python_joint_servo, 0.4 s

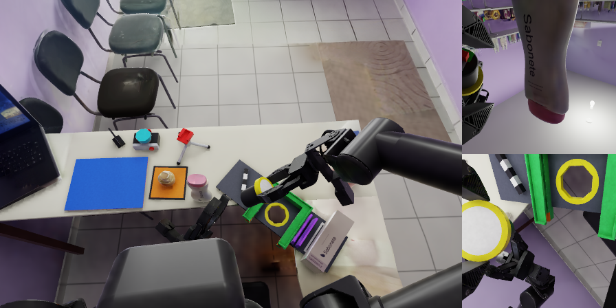R joints 30 -125 -13 -118 80 -24 -40, 334 -174 180, -11 69 -71, -77 39 50, 76. L joints -1 27 -64 -97 106 -24 -51, 329 -55 132, 67 -55 50, -39 31 87, 72. Camera 81 -72 919, 45 -2 -89, -4 -100 0
right.servo_j([0.517, -2.190, -0.228, -2.061, 1.402, -0.421, -0.694])
right.gripper.move(0.076)
left.servo_j([-0.009, 0.475, -1.117, -1.690, 1.858, -0.426, -0.895])
left.gripper.move(0.072)

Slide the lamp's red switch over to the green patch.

right.servo_j([0.434, -2.324, -0.251, -2.101, 1.411, -0.532, -0.599])
right.gripper.move(0.035)
